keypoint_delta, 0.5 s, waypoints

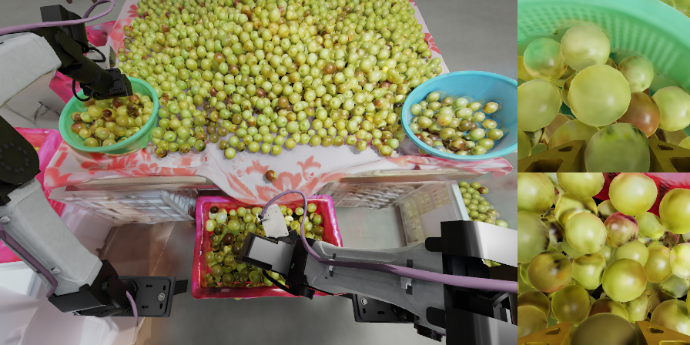R 35 606 84, -13 90 42, 93 -4 37, 30. L -406 461 467, -9 89 44, 98 1 19, 28. Camera 940, -1 91 42, 100 2 0

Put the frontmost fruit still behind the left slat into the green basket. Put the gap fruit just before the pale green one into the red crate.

R501516492484493510508495514 L502483490521495511491496509
